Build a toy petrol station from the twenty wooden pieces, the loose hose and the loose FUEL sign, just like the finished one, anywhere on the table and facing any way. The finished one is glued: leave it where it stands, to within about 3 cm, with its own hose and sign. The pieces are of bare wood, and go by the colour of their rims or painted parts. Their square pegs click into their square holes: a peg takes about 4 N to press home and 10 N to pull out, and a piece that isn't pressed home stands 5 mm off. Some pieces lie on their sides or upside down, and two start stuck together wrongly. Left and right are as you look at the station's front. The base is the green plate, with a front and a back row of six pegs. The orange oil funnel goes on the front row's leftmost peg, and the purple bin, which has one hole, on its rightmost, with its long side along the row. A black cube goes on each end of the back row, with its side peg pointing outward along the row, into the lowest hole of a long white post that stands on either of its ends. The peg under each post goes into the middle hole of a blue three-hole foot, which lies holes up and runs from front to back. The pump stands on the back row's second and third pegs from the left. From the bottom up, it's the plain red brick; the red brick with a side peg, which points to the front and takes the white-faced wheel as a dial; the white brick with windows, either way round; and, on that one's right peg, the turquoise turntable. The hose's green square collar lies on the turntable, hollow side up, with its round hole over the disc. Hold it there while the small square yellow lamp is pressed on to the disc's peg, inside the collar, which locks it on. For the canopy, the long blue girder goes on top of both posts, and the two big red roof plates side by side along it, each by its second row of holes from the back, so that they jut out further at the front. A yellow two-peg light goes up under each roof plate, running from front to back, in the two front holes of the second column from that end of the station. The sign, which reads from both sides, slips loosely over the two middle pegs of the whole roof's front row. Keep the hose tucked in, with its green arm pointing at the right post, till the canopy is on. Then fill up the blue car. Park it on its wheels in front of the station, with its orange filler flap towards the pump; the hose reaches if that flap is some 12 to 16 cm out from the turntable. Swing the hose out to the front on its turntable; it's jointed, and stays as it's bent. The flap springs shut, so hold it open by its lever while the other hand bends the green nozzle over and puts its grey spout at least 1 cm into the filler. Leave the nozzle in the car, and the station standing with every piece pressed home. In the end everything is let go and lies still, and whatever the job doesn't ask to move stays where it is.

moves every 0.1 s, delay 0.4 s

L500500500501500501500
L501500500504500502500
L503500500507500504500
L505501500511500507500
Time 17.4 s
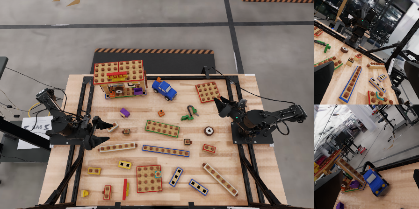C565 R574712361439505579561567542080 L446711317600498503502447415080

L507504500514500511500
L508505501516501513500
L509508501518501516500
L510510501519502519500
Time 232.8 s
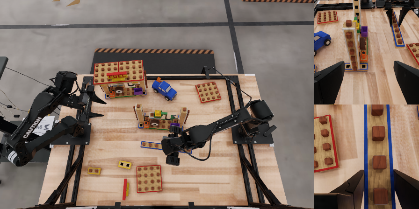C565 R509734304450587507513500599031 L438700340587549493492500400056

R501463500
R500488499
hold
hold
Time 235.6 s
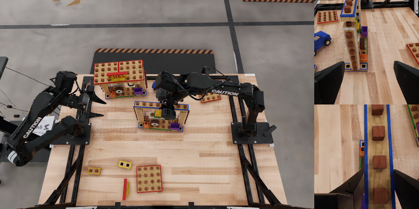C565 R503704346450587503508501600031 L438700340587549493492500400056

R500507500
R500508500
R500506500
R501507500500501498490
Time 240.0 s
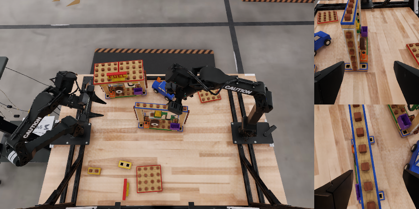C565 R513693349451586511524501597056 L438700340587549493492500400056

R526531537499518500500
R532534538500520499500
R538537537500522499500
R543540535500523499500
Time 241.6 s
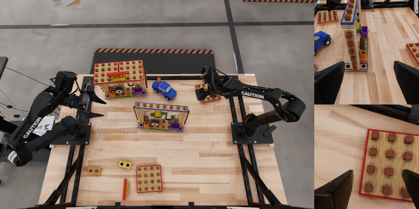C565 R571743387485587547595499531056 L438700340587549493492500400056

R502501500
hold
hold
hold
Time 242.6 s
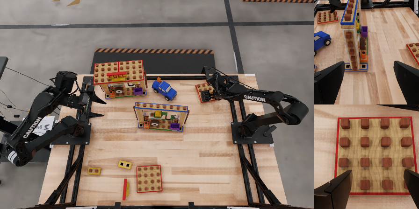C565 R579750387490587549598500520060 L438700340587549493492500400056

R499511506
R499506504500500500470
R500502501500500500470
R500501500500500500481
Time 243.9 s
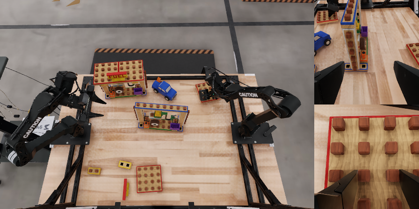C565 R579752390490587549598499520045 L438700340587549493492500400056

R500499501
hold
hold
hold
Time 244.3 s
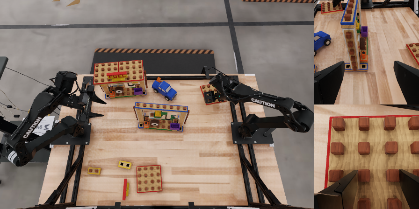C565 R581742381490587549598500520045 L438700340587549493492500400056

hold
L504493491501503501500
L508486481502507501500
L506489485502506501500
L501497497
L500499500
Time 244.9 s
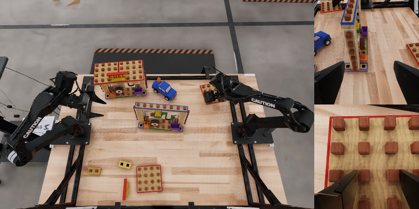C565 R581742381490586549598500520045 L439699339587549491489501401056

hold
hold
hold
hold
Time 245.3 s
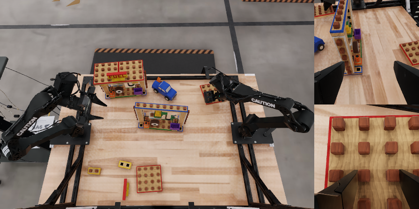C565 R581742381490586549598500520045 L440696336586550488485503401056

hold
L501502500500501501500
L505503498501505502500
L510507496502510504500
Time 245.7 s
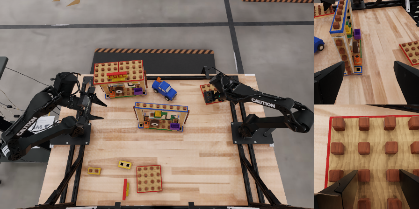C565 R581742381490586549598500520045 L440696336586550488485502401056

L516511493505516506500
L520516489507521508500
L524522484508526509500
L526527478509529509500
L526533471510533509500
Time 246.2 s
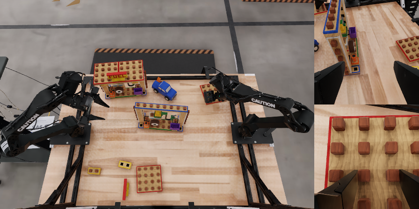C565 R581742381490586549598500520045 L443698335582554481476503403056

L525539465511535509500
L521543459511537509500
L515547455510538508500
L509549453510538507500
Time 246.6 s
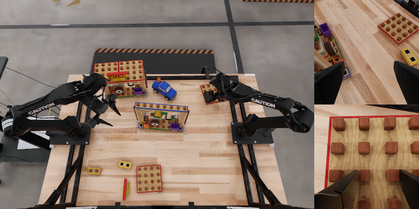C565 R581742381490586549598500520045 L455710326559569458437507423056

L502549453509536506500
L497546457508534505500
L492542462506530504500
L491535469505525503500
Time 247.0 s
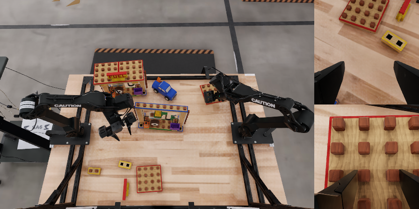C565 R581742381490586549598500520045 L462728309524581446406506467056

L491528477504519502500
L494516487502511501500
L498506495501504500500
hold
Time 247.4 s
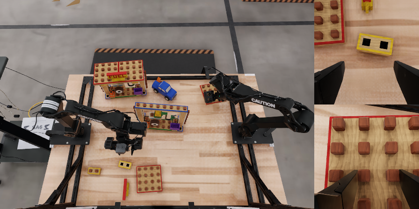C565 R581742381490586549598500520045 L460745293496586449400501509056

hold
hold
hold
hold
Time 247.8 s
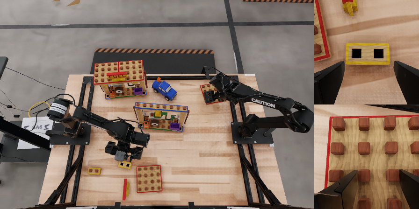C565 R581742381490586549598500520045 L458749289491587452402500519056

L500500500500500500512
L499500500500500500512
L500500500500500500507
hold
hold
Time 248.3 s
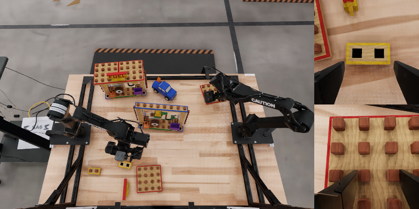C565 R581742381490586549598500520045 L458749289491587452402500519060

hold
L500503498499500500513
L500507495499501500513
L499510493499500500508
L498512493
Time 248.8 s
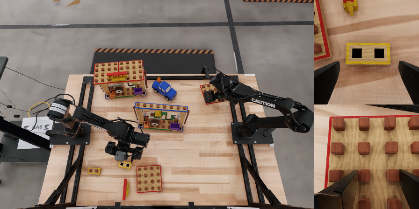C565 R581742381490586549598500520045 L458749289491587452402500519067

L498512493
L499512494
L499511494
L498510495
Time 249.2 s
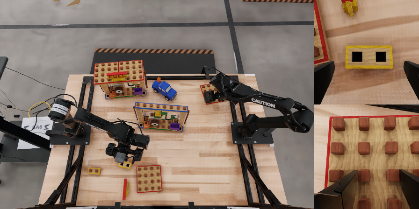C565 R581742381490586549598500520045 L458753287491587451402500519079

L499507497
L500503498500500500470
L500500499500500500470
L500500500500500500481
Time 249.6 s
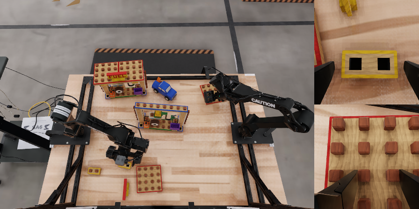C565 R581742381490586549598500520045 L458757285491587451402500519079

L500500500500500500487
L500500500500500500487
L500500500500500500487
L499482500
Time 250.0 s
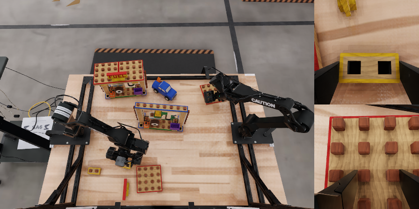C565 R581742381490586549598500520045 L458758284491587451402500519063

L500465500
L500474500
L499492500
hold
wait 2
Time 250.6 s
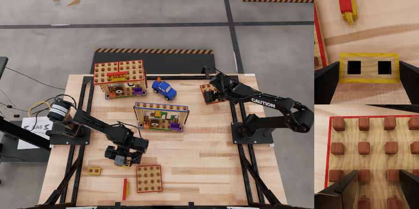C565 R581742381490586549598500520045 L457749284490587451402500519063

L505500500501501498490
L521498501503502491490
L544495503505503480490
L565489504507504471490
L582480506510503464490
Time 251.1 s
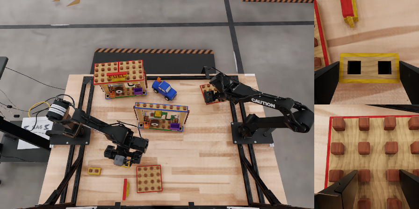C565 R581742381490586549598500520045 L458749284491587451402500519063

L595467509512502459490
L601452513514499455490
L600436516516496453490
L593423520516492454490
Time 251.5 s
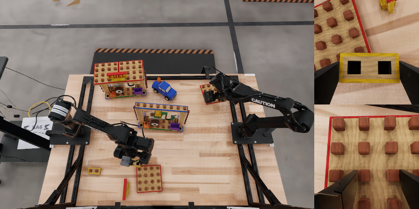C565 R581742381490586549598500520045 L481745286520589460409532525063

L581414523515488456490
L565410526513485459490
L548412527511484463490
L533420528509483468490
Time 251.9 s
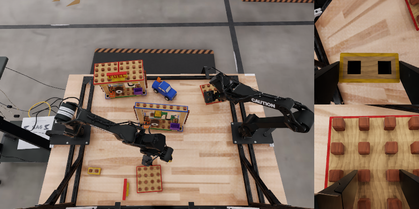C565 R581742381490586549598500520045 L520722292572566480442574535063

L520433524506485475490
L511451519503488482490
L505471512502493490490
L502489505501497496490
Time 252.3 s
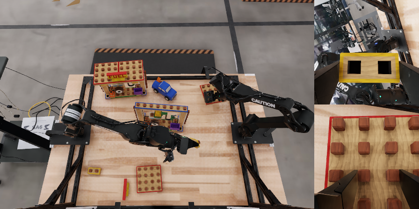C565 R581742381490586549598500520045 L540692301596527502474588540063

L500498501
hold
hold
hold
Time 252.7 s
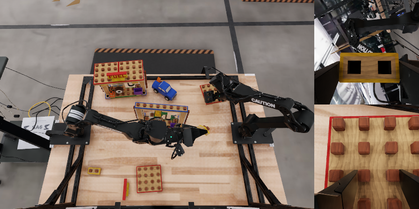C565 R581742381490586549598500520045 L544675307598505517489590543063

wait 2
R495497499500500503490
R482490494501498511490
R465479486503494523490
R451466475504490534490
R444455462502485541490
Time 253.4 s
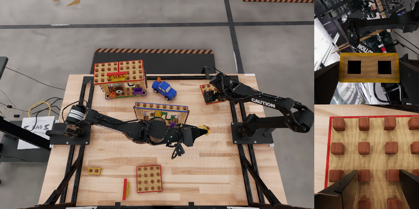C565 R581742381489586549598500521045 L544675307598505517489590543063

R445444448498481545490
R454436435495476546490
R468431427493472545490
R485433423491469541490
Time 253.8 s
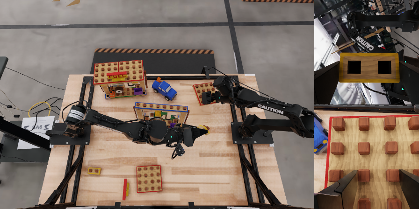C565 R563730372450572549586538533045 L544675307598505517489590543063

R500439426491469536490
R511450436492472529490
R516463452494478521490
R513478471497486513490
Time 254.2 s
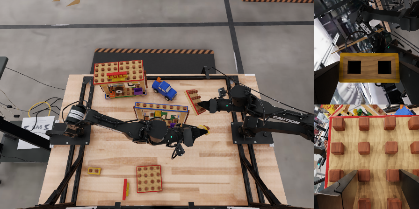C565 R549704345405528516532582548045 L544675307598505517488590543063

R506492488499494505490
R501498498
hold
hold
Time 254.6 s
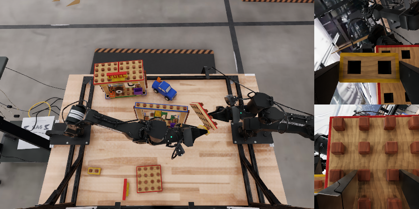C565 R554688324401497484490590543045 L544675307598505517488590543063

hold
hold
hold
hold
